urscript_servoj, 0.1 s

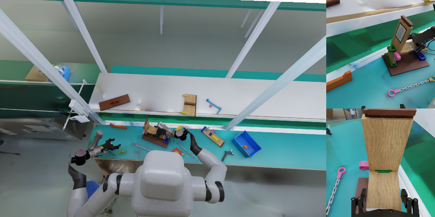R joints 26 29 -52 -96 26 26 26, 405 90 105, 26 84 -48, 95 -30 1, 69. L joints 53 39 -51 -117 -31 31 -63, 268 364 164, 56 -55 -62, -58 -80 18, 69. Camera 12 8 1196, 49 1 -87, 6 -100 2
servoj([0.4611, 0.5126, -0.9149, -1.6725, 0.4511, 0.4472, 0.4586]) # right
rq_move(8) # right
servoj([0.9280, 0.6722, -0.8833, -2.0479, -0.5363, 0.5467, -1.0999]) # left
rq_move(7) # left

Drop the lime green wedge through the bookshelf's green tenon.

rq_move(0) # right
rq_move(5) # left
